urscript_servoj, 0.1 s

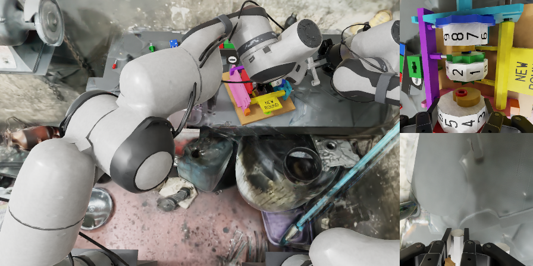R joints -59 50 48 -107 -43 159 77, 709 -426 87, 41 17 -89, -84 -32 -45, 20. L joints -28 53 -24 -68 43 117 7, 616 -178 113, 27 18 -95, -90 -31 -32, 63. Camera 72 -2 922, 39 0 -92, 2 -100 1
servoj([-1.0384, 0.8760, 0.8455, -1.8720, -0.7473, 2.7728, 1.3486]) # right
rq_move(196) # right
servoj([-0.4883, 0.9308, -0.4162, -1.1874, 0.7476, 2.0388, 0.1162]) # left
rq_move(74) # left

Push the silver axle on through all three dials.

rq_move(254) # right
servoj([-0.4889, 0.9343, -0.4156, -1.1851, 0.7477, 2.0369, 0.1188]) # left
rq_move(191) # left
